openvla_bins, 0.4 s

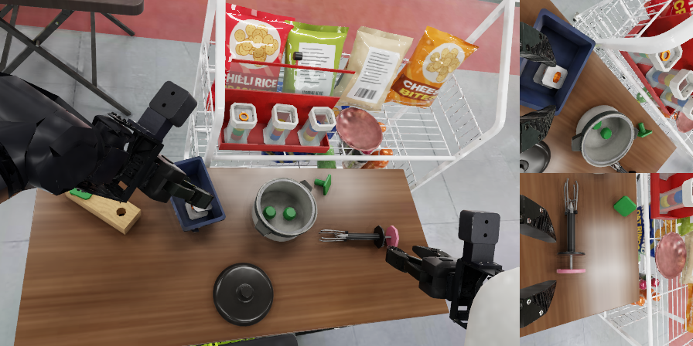R 291 155 756, -16 -14 98, 98 5 17, 53. L -115 31 688, 32 22 92, 75 53 -39, 54. Camera 747, 25 -44 -86

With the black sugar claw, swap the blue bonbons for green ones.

125 126 146 128 128 128 147 128 128 128 128 128 128 146
